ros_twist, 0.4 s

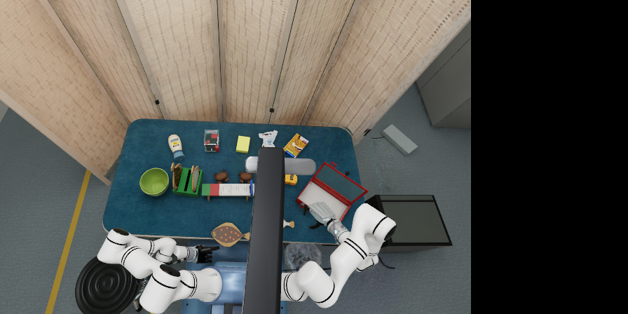R 271 -320 138, -24 53 -81, 96 28 -10, 53, tips -32 68 138, -36 135 137, -30 80 72, -46 84 67, -64 89 60. L 159 97 3, 50 -86 0, 1 1 -100, 23, tips 34 81 133, 39 120 132, 32 81 71, 49 85 65, 66 90 57. Camera 4 31 1297, 45 -1 -89, 2 -100 2

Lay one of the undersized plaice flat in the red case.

right_twist: {linear: {x: 0.000, y: 0.000, z: 0.000}, angular: {x: 0.00, y: 0.00, z: 0.00}}
right_gripper: {position: 0.060}
right_thumb: {thumb_x: 0.000, thumb_y: 0.000, thumb_z: 0.000}
right_index: {index_x: 0.000, index_y: 0.000, index_z: 0.000}
right_middle: {middle_x: 0.000, middle_y: 0.000, middle_z: 0.000}
right_ring: {ring_x: 0.000, ring_y: 0.000, ring_z: 0.000}
right_little: {little_x: 0.000, little_y: 0.000, little_z: 0.000}
left_twist: {linear: {x: 0.008, y: -0.018, z: -0.001}, angular: {x: 0.00, y: 0.00, z: -0.08}}
left_gripper: {position: 0.030}
left_thumb: {thumb_x: 0.000, thumb_y: 0.000, thumb_z: 0.000}
left_index: {index_x: 0.000, index_y: 0.000, index_z: 0.000}
left_middle: {middle_x: 0.000, middle_y: 0.000, middle_z: 0.000}
left_ring: {ring_x: 0.000, ring_y: 0.000, ring_z: 0.000}
left_little: {little_x: 0.000, little_y: 0.000, little_z: 0.000}
